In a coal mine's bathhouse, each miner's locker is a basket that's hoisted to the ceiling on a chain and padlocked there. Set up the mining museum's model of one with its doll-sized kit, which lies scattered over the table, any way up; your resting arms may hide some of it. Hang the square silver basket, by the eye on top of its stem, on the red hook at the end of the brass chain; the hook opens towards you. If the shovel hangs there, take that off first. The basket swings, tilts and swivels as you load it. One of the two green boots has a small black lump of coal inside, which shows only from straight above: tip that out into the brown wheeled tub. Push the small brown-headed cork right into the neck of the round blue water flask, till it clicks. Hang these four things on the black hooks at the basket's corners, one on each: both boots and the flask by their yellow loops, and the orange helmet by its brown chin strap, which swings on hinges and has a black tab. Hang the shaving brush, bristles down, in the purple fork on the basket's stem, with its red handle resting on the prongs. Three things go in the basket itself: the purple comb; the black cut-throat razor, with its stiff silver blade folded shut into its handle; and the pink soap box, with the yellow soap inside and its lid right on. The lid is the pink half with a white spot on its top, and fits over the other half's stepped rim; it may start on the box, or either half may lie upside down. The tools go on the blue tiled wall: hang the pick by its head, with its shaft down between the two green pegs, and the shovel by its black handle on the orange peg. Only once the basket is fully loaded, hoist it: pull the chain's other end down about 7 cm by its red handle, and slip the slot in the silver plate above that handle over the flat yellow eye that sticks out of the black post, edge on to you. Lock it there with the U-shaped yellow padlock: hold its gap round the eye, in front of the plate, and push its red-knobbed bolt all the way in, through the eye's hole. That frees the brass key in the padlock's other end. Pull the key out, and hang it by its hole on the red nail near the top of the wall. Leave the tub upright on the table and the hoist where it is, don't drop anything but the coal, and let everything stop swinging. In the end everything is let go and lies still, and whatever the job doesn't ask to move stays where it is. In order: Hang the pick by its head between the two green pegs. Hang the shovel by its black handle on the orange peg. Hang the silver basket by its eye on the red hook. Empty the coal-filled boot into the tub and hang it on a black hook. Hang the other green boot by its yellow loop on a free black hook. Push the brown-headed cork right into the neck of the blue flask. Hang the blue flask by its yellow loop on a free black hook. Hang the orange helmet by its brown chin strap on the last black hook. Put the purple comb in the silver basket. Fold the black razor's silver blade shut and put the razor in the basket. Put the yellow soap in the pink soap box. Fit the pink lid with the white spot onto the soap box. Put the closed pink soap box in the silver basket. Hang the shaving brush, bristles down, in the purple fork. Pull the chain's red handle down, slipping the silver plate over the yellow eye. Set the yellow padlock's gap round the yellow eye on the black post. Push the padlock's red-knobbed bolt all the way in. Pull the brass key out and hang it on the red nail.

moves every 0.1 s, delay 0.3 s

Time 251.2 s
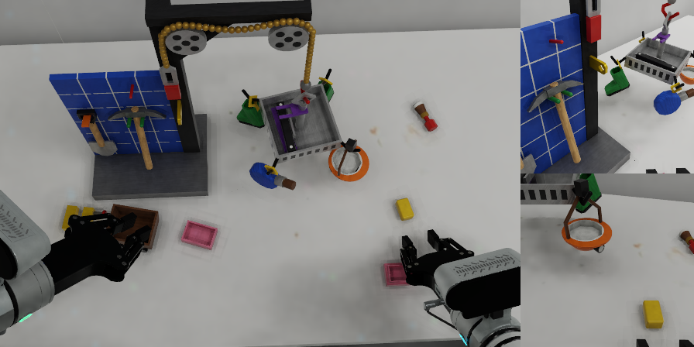C566 R551691311483565575598500522030e601610221 L460664307556561556573496432017e393567245

hold
hold
hold
R498499509
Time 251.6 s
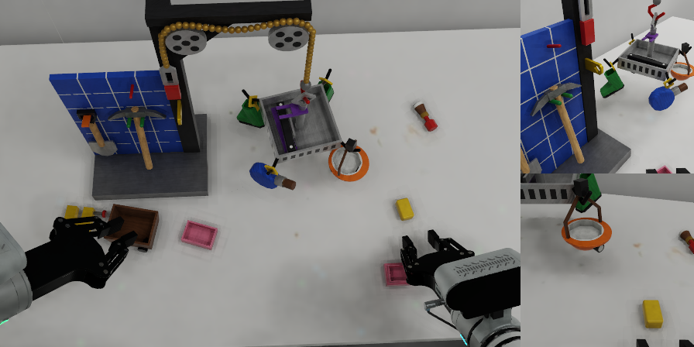C566 R551692311483565574598500522030e601610222 L457663306558559556569500428017e394566247

R496498518501499500500
R495497523
R495497520
R495498514
R497500511500499501500
R497502510
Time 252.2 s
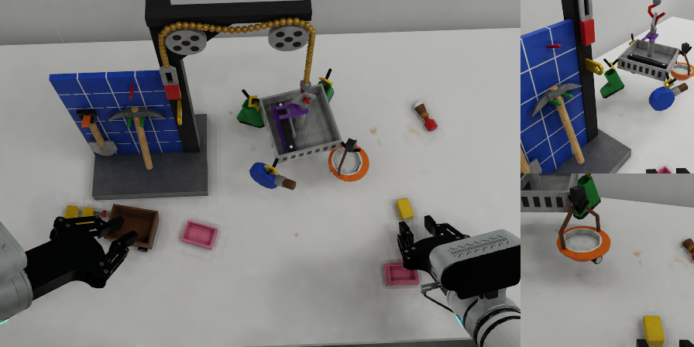C566 R550691317483564575597499523030e601611227 L457663306558559556569500428017e394566247

R497502510
R498501506
R496501505
R497503506
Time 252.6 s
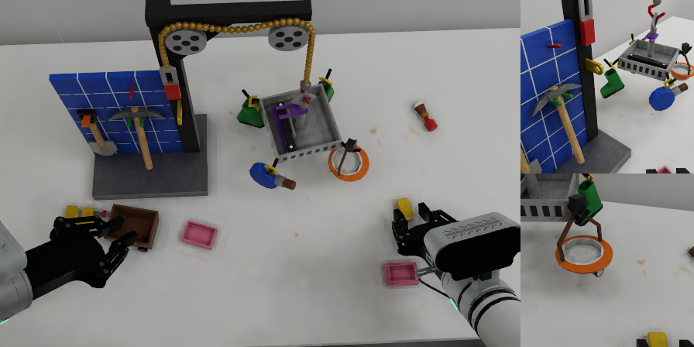C566 R549692321482564574597500524030e600611231 L457663306558559556569500428017e394566247

R497503507
R497503506
R497501504
R497499502
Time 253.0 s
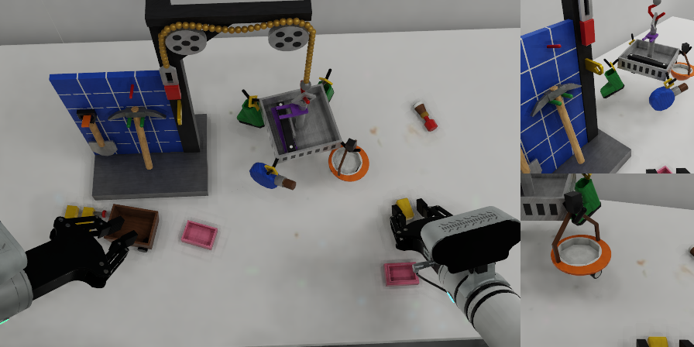C566 R548693323482565574597500524030e599612233 L457663306558559556569500428017e394566247

R497499502500500500478
R498499502500500500478
R498499501500500501486
R498500500500500501492
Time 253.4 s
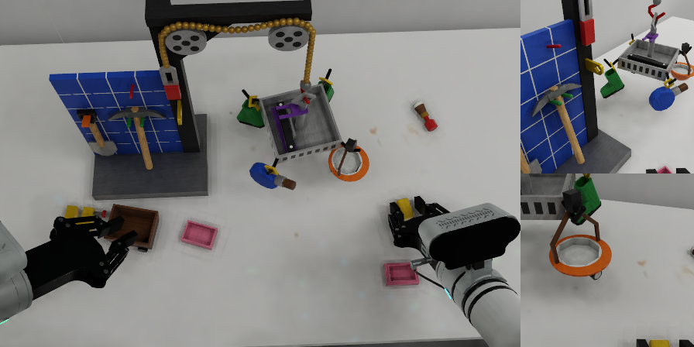C566 R548694324482565574597500524026e598612234 L457663306558559556569500428017e394566247

R499500500500500500492
R500500501500500500492
hold
hold
